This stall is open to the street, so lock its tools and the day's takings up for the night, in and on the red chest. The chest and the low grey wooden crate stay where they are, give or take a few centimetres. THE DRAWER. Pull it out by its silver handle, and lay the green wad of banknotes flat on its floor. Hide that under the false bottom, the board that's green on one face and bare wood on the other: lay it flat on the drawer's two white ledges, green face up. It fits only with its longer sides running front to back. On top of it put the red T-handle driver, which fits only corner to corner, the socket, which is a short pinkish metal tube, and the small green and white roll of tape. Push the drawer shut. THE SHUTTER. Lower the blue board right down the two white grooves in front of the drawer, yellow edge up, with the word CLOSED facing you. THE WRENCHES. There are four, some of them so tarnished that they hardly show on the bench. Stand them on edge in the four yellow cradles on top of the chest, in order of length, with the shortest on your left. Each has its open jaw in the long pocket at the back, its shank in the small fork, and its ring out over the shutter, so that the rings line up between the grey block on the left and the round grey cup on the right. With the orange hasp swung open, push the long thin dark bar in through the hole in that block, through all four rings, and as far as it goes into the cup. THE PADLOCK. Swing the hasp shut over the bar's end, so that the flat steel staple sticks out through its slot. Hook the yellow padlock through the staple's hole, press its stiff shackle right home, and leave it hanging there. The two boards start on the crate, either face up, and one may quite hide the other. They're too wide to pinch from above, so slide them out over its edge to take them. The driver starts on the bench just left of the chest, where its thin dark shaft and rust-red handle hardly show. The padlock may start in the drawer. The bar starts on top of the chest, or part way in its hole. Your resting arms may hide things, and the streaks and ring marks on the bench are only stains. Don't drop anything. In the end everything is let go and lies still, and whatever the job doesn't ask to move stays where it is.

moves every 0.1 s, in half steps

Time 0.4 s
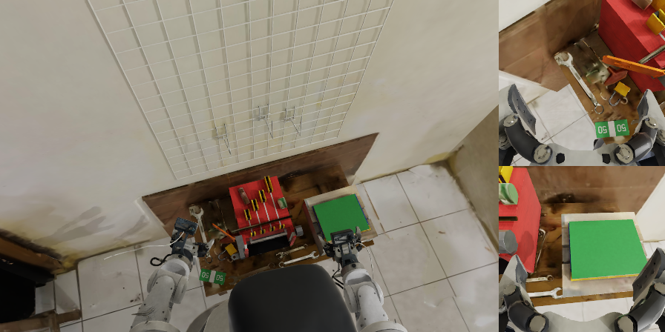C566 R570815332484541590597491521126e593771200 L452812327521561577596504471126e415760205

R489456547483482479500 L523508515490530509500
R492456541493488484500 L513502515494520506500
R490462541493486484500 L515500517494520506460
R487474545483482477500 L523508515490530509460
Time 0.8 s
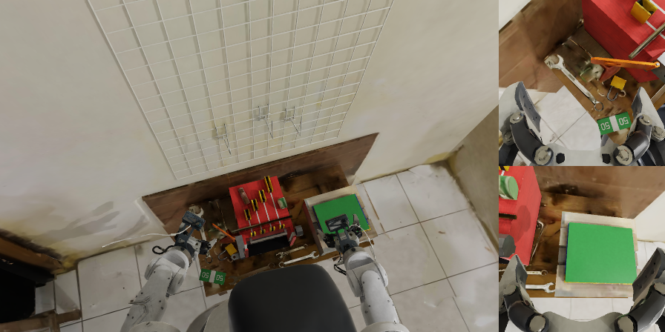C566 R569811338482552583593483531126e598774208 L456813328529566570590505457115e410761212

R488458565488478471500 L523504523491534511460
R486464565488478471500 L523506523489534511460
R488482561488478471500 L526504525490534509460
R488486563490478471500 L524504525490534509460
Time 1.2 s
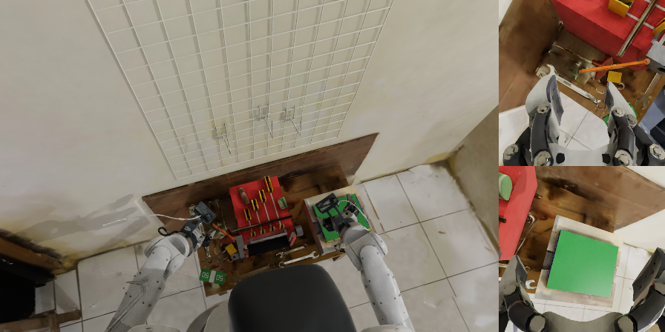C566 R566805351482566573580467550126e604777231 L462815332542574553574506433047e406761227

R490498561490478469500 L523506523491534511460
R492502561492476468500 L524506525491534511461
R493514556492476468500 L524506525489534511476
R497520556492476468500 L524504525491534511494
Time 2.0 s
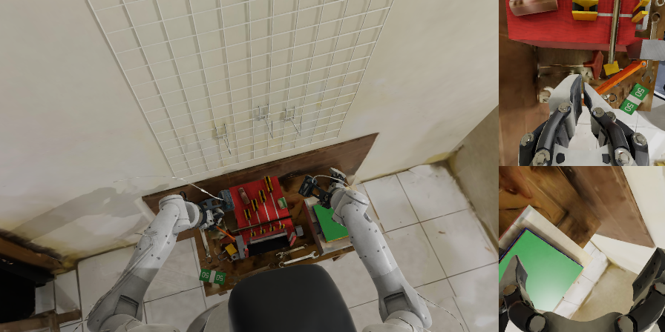C566 R564814372491579560537447576126e602772263 L472818340549585518533501405000e409760256

R503544546492474470500 L515530511494518504500e497476550
R503542544492474472500 L496548502498508504500
R508546538490474473500 L478538473
R508546538490472473500e498458562 L471514454
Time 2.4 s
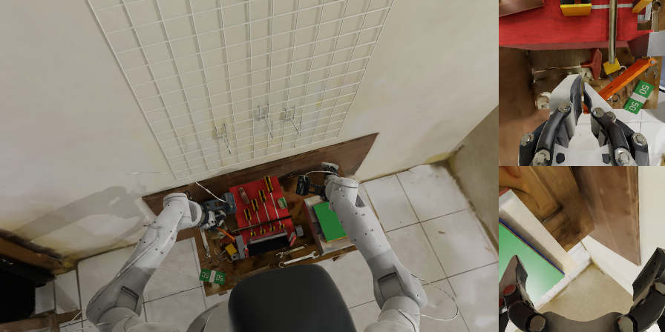C566 R564822380495583555514446583126e600768273 L471824339549586514527500404000e408758261

R514546535490472475500e498452562 L467502452e446468469
R522540533490474473500 L474500459e449462479
R519524519493486482500 L482502473
R509520514493486486500 L493502478
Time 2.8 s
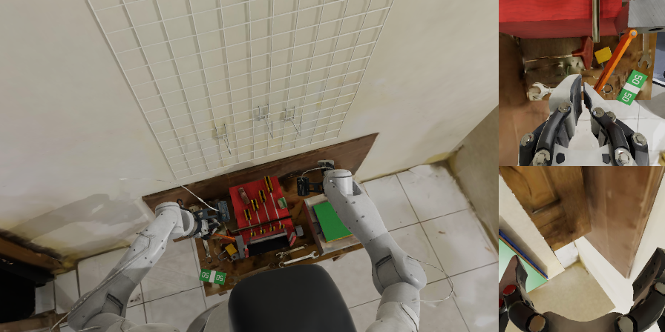C566 R566830385500587549492451587126e598760283 L466824332548586514527500404000e400753256

R515522515491484485500e490464539 L495502480
R517522515491484485500e488460541 L495502480e480480495
R515510513495490488500 L495500488e480478501
R513508509495492490500 L495500488
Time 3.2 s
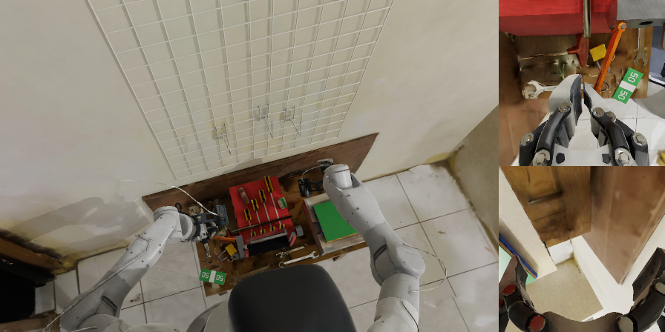C566 R569833388503589545479457588126e596754290 L465824328549586514527500404000e397750254

R510510505494490492500 L497500490
R512508507493490490500 L497500488
R514508507493492490500 L497502488
R510508507494492492500e481472525 L497500488e488484501
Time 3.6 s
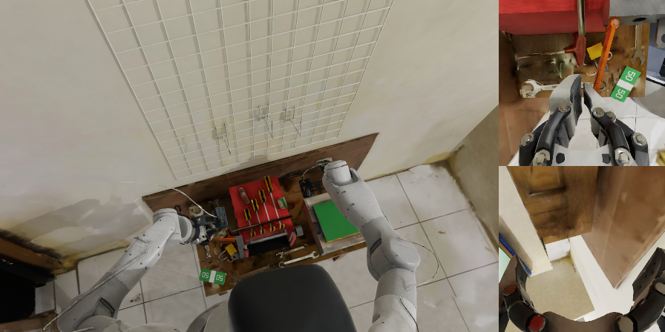C566 R570836389504591540470463588126e592751294 L465824326549586514527500404000e395749253

R512508507494492492500e483472523 L497500490e486482503
R512502507498494492500 L498500494
R506500504
hold
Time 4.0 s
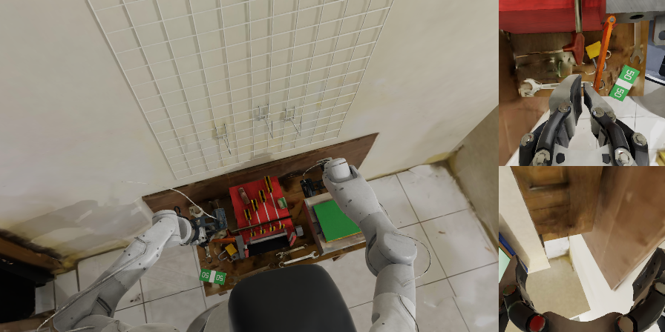C566 R572837390506592539466466588126e590748296 L464824325548586514527500404000e394747254

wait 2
R500516500 L498470504500504502540
R500532500 L497442510502508504540
R500526498 L497454514504506504540
R504530496 L495482478509512510537
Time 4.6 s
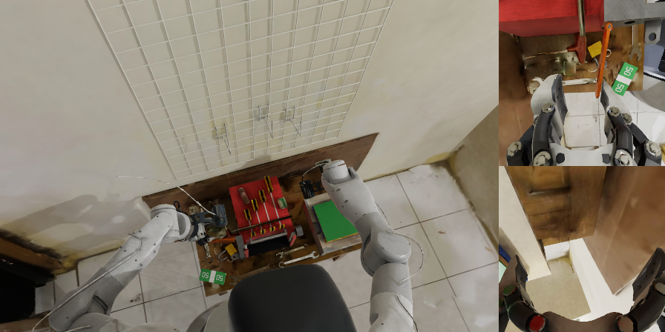C566 R571841390506592539466465587126e586749297 L464817326546588513523503403048e392744255

R502536500 L490500440509522515524
R502530496 L495502446505518510512
R505514488 L497506446504512508500e479472481
R509504483 L492510438509510512500e474468473
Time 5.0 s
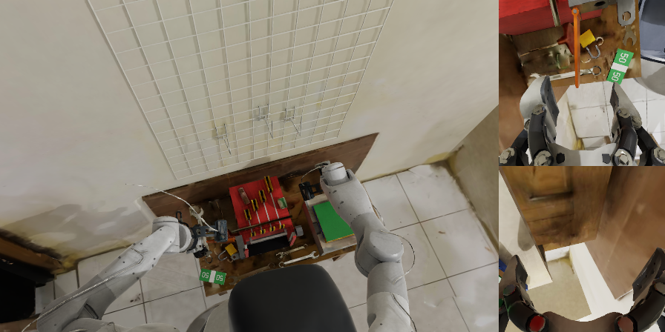C566 R571845390506592539466465587126e583750297 L462817318541590513513509401066e388740251

R507504480 L495514420509512514500
R505504478 L499522422505510514500
R505502476 L499532424503510512500
R507502476e541494490 L498536430503510512500
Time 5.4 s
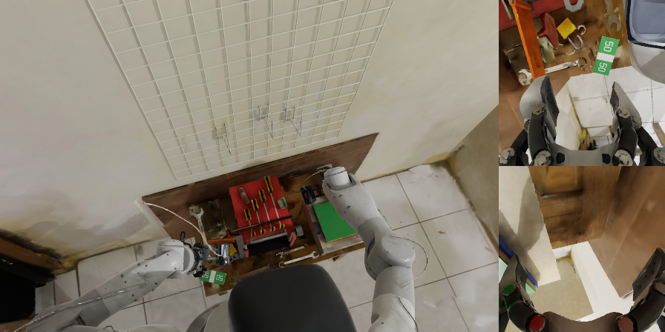C566 R573845386506592539466465587126e591751294 L461822302532593516503516401066e385736245

R506502472e541492488 L497550442499510512500
R512504467 L499562454495510514500
R514506465 L500566460493510514500
R512508461 L505568476491510511500
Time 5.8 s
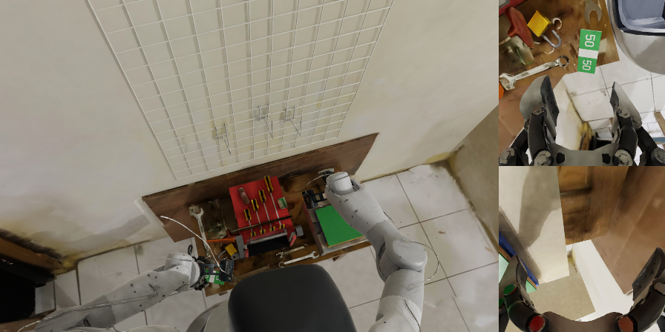C566 R574844381506591540466464587126e598751291 L460834294524596511495513401066e388741244

R512508461 L503574490489510511500
R512510463 L500570502491510511500
R508510471 L500546502494506506500
R507510476e518488495 L502536506496504504500
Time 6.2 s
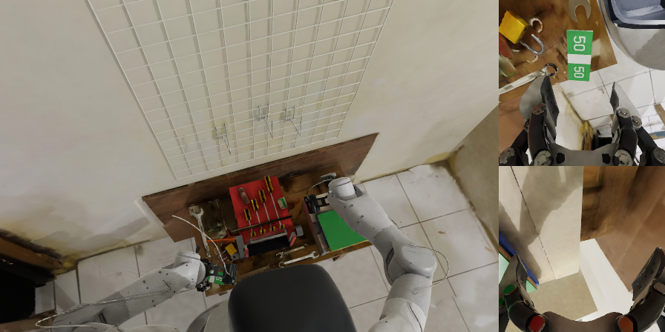C566 R575844377506591540466464587125e603751288 L460845293519598504488507401066e393748247

R507510476e518486497 L503534510494504504500
R511506477 L503534510494504502500
R511504481 L503528510496504502500
R509506485 L500522506496504504500
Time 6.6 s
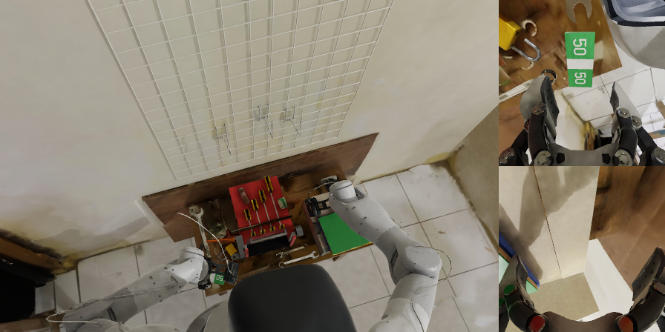C566 R576844374506592540466464587125e606749288 L460851294517599500485503401066e397752250

R507506486 L502518506e509502523
R507508486 L500516506498502502500e505498524
R505508486 L500514504
R507508484e508488502 L502514504496502502500
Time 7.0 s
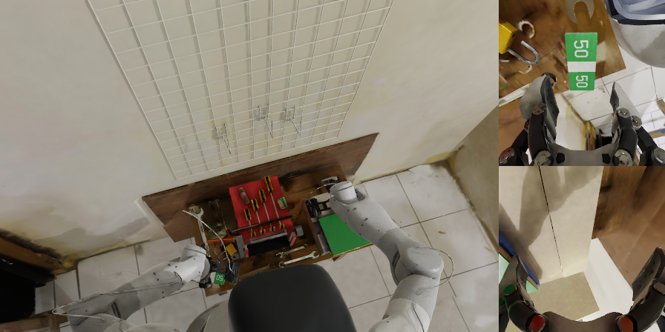C566 R576844373506591540466464587125e607749287 L460854295515599499484501401066e398752254

R507508484e510488501 L504516504
R507506488 L502510504
R506504494 Le499494514
R506504494 Le497492512
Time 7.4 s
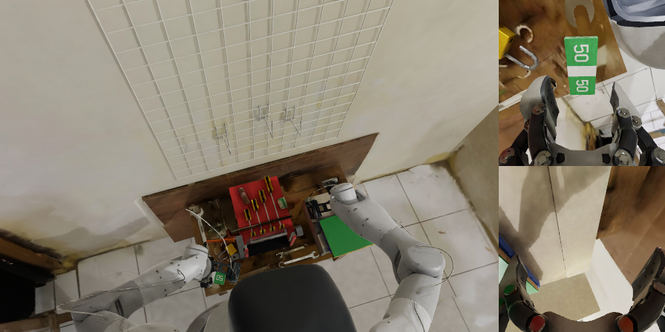C566 R577844372506592540466465587125e607748287 L461856296515599498484500401066e400753255

R506504494
R506504494
R506504494
R506504494
R504504496
